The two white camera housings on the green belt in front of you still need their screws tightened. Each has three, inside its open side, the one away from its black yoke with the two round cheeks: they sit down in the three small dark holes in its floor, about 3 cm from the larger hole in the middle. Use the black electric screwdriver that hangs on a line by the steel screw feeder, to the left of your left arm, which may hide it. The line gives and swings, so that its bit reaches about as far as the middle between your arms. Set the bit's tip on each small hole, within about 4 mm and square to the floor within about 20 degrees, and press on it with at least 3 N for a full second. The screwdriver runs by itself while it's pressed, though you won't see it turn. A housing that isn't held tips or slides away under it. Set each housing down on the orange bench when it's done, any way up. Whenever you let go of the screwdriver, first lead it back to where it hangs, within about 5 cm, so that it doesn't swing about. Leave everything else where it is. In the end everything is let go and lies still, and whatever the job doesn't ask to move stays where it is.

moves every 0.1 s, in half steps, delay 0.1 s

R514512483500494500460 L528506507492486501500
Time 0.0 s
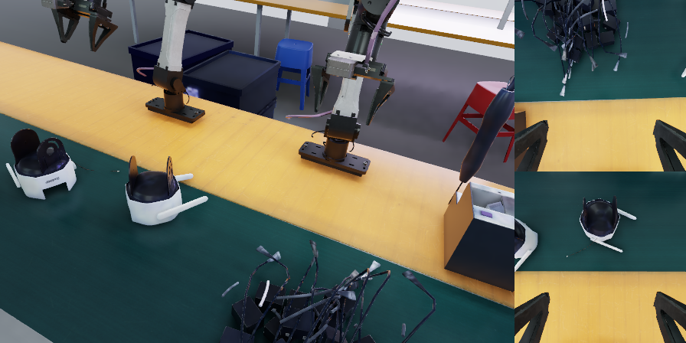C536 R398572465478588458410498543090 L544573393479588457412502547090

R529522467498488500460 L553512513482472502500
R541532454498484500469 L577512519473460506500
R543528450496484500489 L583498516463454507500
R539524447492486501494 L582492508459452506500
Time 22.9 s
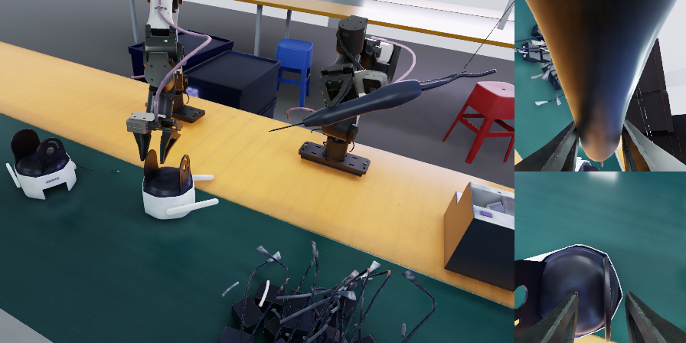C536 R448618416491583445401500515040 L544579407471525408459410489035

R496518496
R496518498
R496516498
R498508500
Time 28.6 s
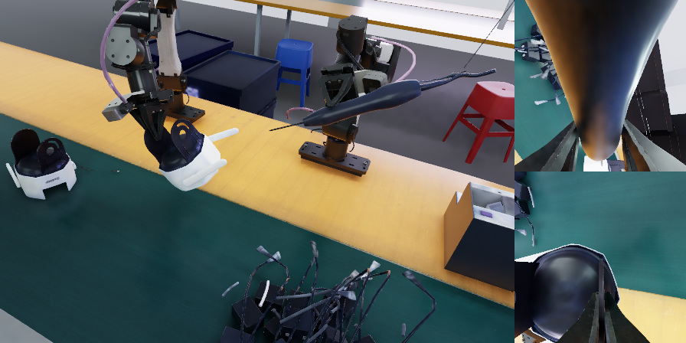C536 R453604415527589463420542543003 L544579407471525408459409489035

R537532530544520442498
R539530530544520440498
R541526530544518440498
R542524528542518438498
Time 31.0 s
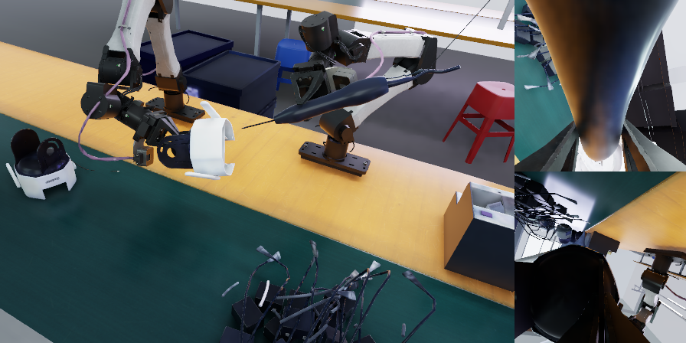C536 R467610420589536470516536592003 L529580409471528408458410487035

R510494523508494483498 L480494498494496503490
R508496519507494487498 L486492499494498503490
R507498515505496490498 L492490497494498503490
R503496506503496494498 L496488498494498503490
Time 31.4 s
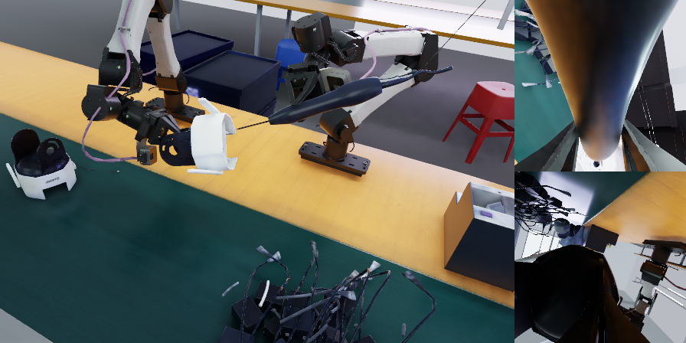C536 R468609422591531473517533593003 L526581409471528408458410486035

R502498502 L496488498494498503490
L496488498494498503490
L496490498494498503490
R498502496 L498490498494498501490
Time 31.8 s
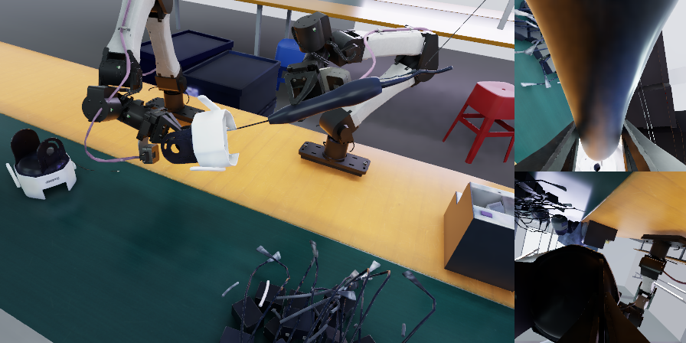C536 R468609423592529474516531594003 L526580409471527408458410487035

R499502494 L500494498
R499502494 L502498498
R499502494 L504502498
R498502496 L504504498
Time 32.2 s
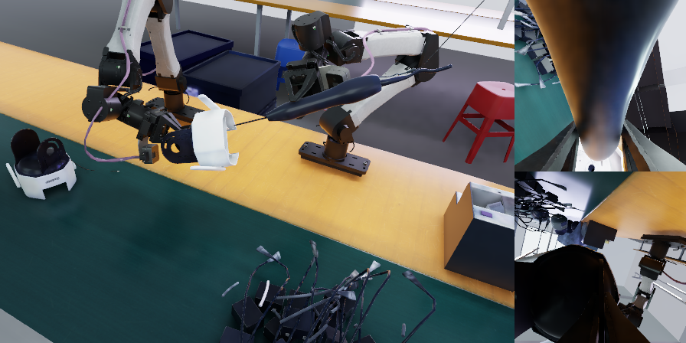C536 R468608423592529474516532594003 L525579409471524407460409488035

R500506498 L504504500
R500506498 L504504500
R500506498 L504504500
R500506498 L502504500
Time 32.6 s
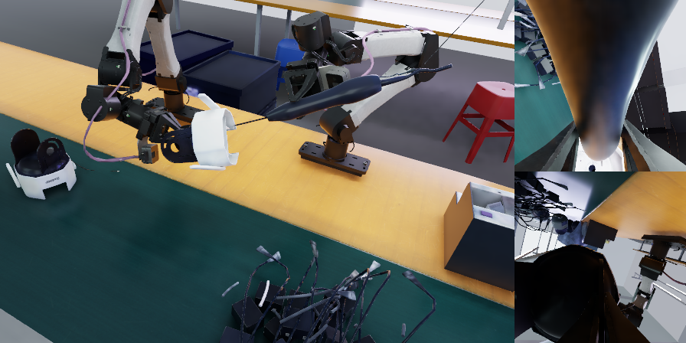C536 R468608423592529474516532593003 L525579409471524407460409489035

L502504500
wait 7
L495506491
L488508483
L480512474
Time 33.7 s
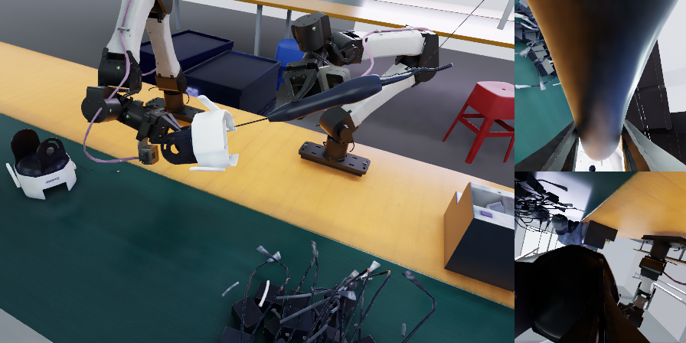C536 R468609423592529474516532594003 L526579408472524407460409488035

L473512471
L469506483501508506490
L467500493501512510490
L464498501501514510490
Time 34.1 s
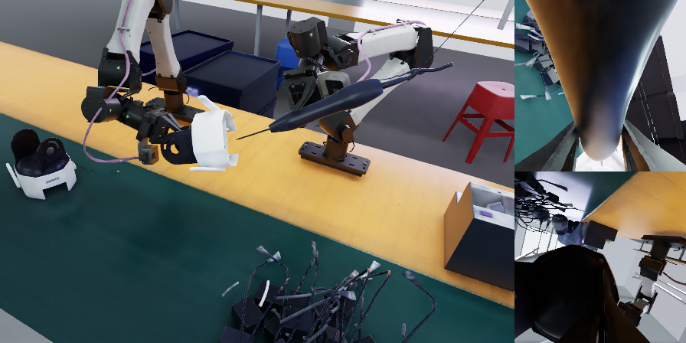C536 R468609423592529474516532594003 L526581404479525406456411487035

L464500503501514510490
L463502505503514510490
L463502505503514508490
L463502507503514508490
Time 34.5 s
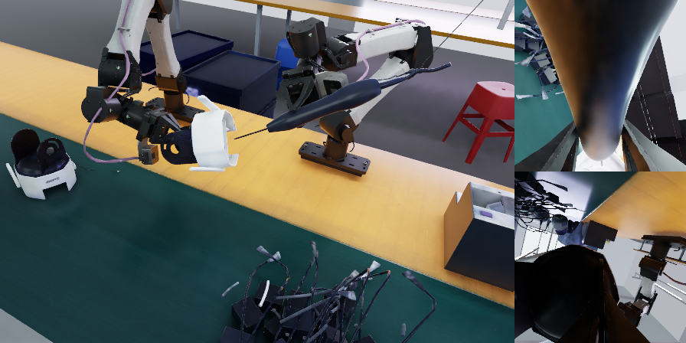C536 R468609423592529474516532594003 L525581404478524405457411488035

L463504507503512508490
L463504507503512508490
L465504505503510508490
L467504505503510508490
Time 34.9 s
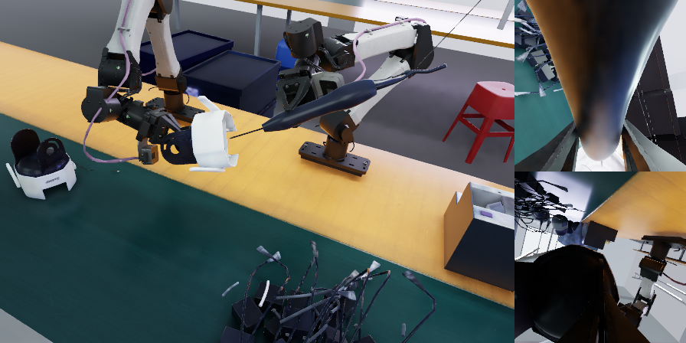C536 R468609423592529474516532594003 L523582404476524406457411488035

L469504505503510508490
L469504505503510506490
L469504505503508506490
L469504505503508506490
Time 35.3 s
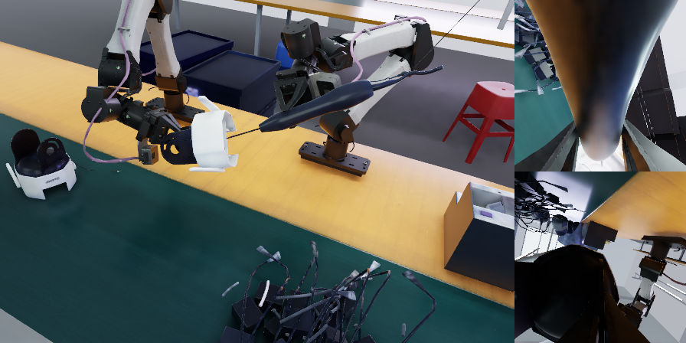C536 R468609423592529474516532594003 L521582404476524406457410488035

L471502505503508506490
L476500504503508506490
L480498504503510508490
L480496504503510508490
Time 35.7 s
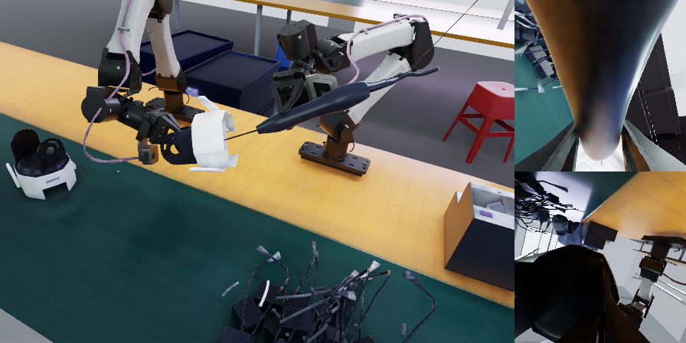C536 R468609423592529474516532594003 L520583404476524406457411488035

L480496504503510508490
L478498504503510506490
L480496504501510508490
L480496504501508508490
L484496504501508506490
L487498505502506504490
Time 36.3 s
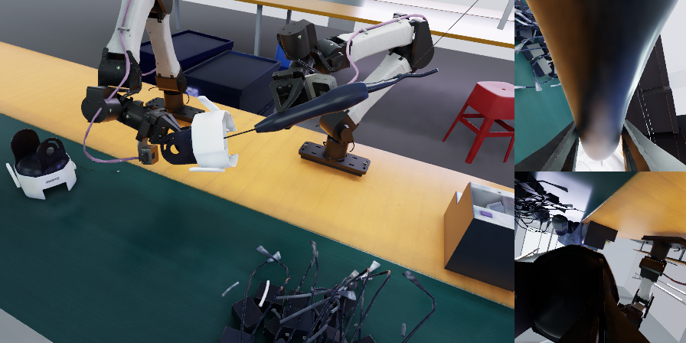C536 R468609423592529474516532594003 L519583404475524406458410488035

L490498503502506504490
L494498503
L496498502
hold
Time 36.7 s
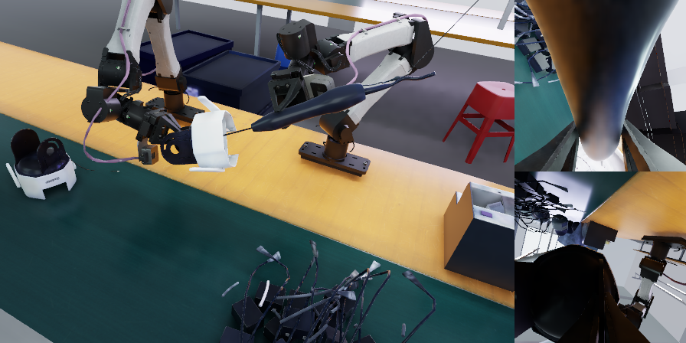C536 R468609423592529474516532594003 L518583404472524407459410489035

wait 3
L496502500
L492506497
L492504497
L496504498
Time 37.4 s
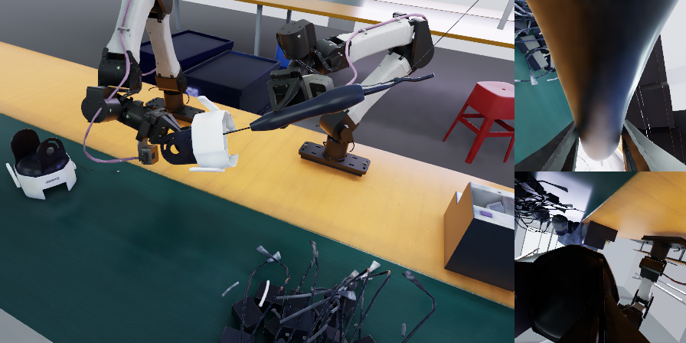C536 R468609423592529474516532593003 L517583404471524407460409489035

hold
hold
L500504500
L500504500
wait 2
L504504500
L504504500
L502504500
L502506498
L502504498
L504502498
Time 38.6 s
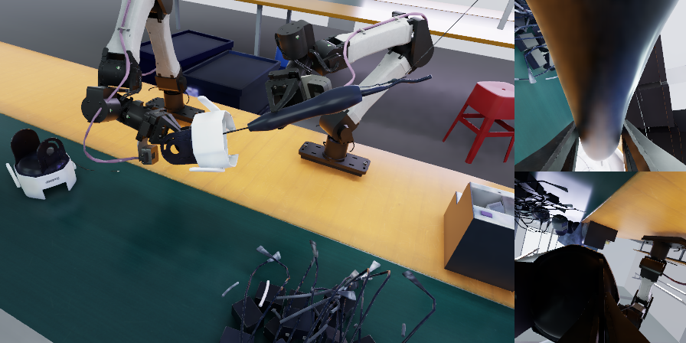C536 R468609423592529474516532593003 L516583404471524407460409489035

L504502498
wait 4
L498502500
L494504499
L494504499
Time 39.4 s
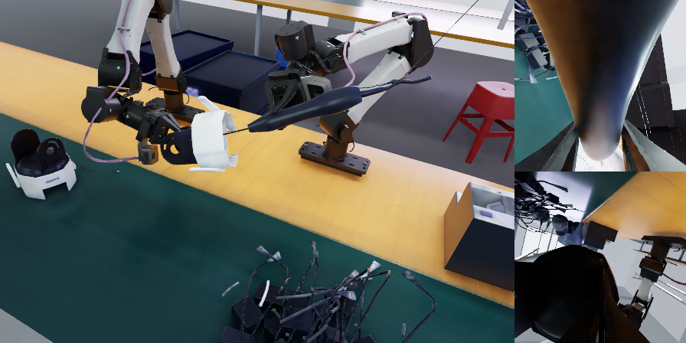C536 R468609423592529474516532593003 L516583404471524407460409489035

L496502502
hold
hold
hold
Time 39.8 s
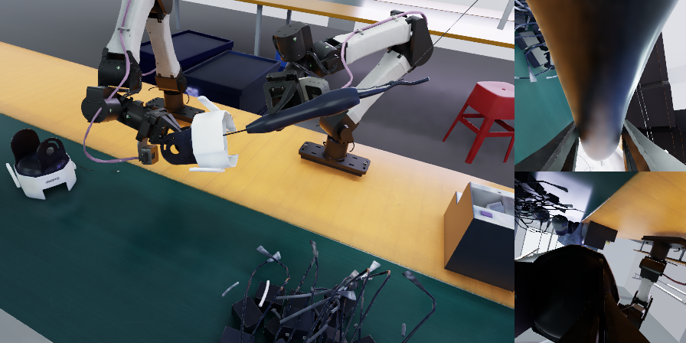C536 R468609423592529474516532593003 L515584404471525408460409489035

hold
L496502502
L490504501
L486504501
L482504502
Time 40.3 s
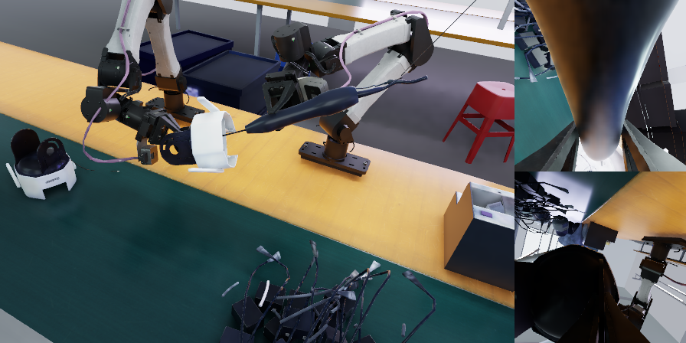C536 R468609422592530474517532593003 L515584405472524407459410489035

L480502502
R504496502 L478502504
R506496503 L482498504
R508494505 L484496504502504504490
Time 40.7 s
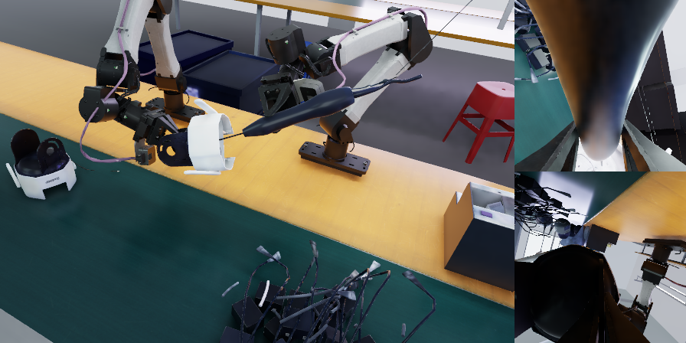C536 R467610422591531472518531593003 L514586405474524406457410489035

R510492505 L486494505501504506490
R508492505 L484494504501506506490
R508492505 L486494503501506506490
R508492505 L484494502503506506490
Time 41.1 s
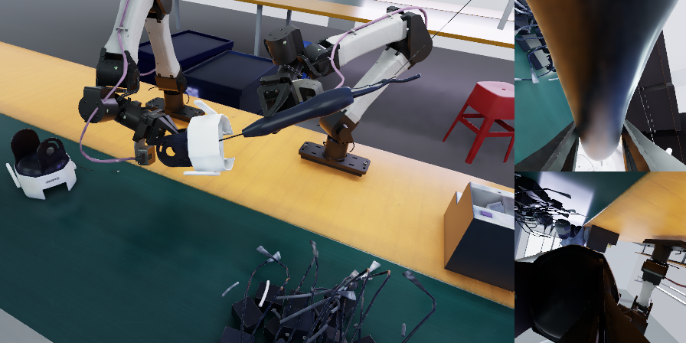C536 R466610422591531472518531593003 L513586405475524406457410488035

R508492505 L484494502503506506490
R508492505 L484494502501506506490
R508492505 L494490501503506506490
R506494503 L502488502501506506490
R506494503 L506488501504506504490
R506494503 L508490501504506504490
L510490499504506504490
L510490499504508502490
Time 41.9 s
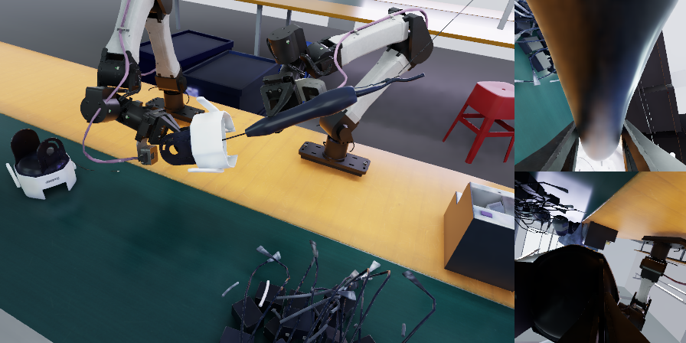C536 R468609423592529474516531594003 L515585404475524406458410488035

R494502497 L510492499502508502490
R490504495500504504498 L508494499502506502490
R488506495501506506498 L504496500
R487508493501506506498
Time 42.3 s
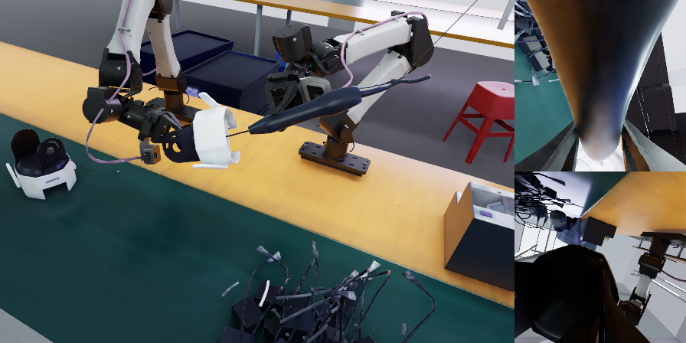C536 R469608423593527476515532594003 L517584404473524407459409488035

R486508495501506506498
R488508495501506506498
R490508495501506506498
R492508495501506506498
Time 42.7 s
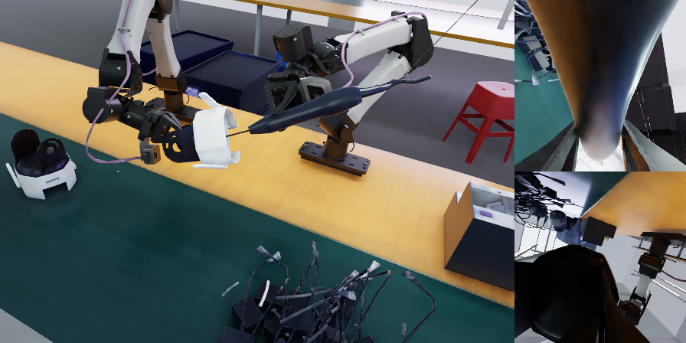C536 R469608423593527476515532593003 L517584404473524407459409488035

R494506497502504504498
R496504500
R496502502
R498502504
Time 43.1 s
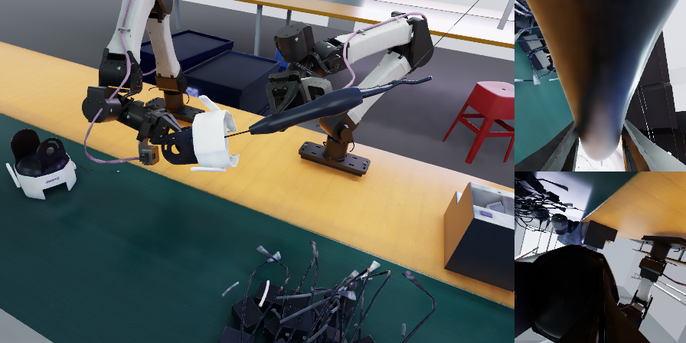C536 R469609422592529474516532593003 L517584404472525407459410488035

R498500504
hold
hold
R500504502
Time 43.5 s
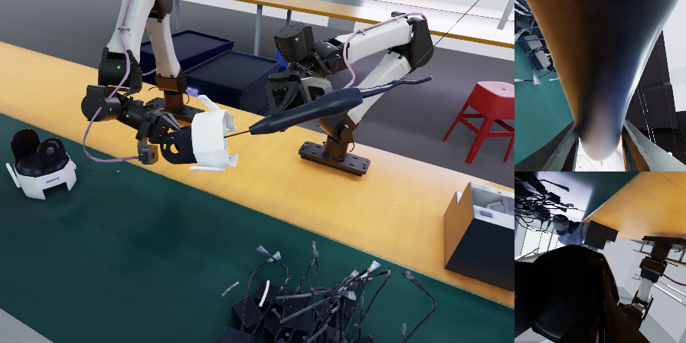C536 R468609422592529474516532593003 L517584404472525407459410488035

R502504502
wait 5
L494500499
L488500499
L484502499
L486498501
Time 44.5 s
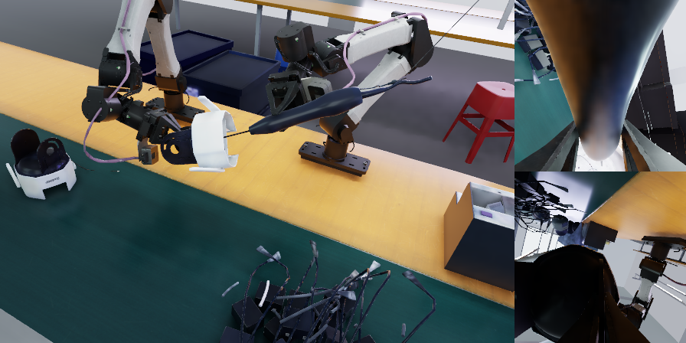C536 R468609423592529474516532593003 L517584404472525407459410488035

L490498501
L494498501
L496498502
L494498501
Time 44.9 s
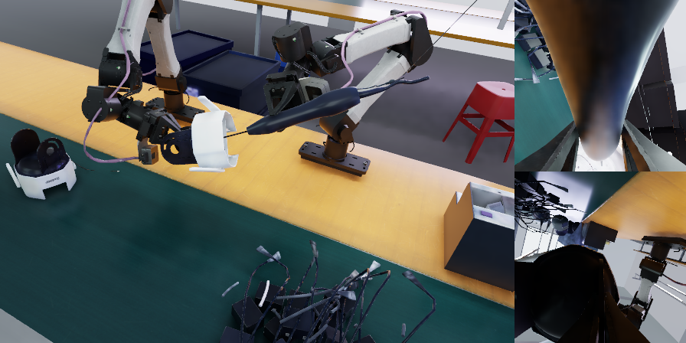C536 R468609423592529474516532593003 L516584404472526408458410488035

L496498500
L496496500
hold
L500496500
L500496496
L503496494
L503496494
L503496494
L501498494
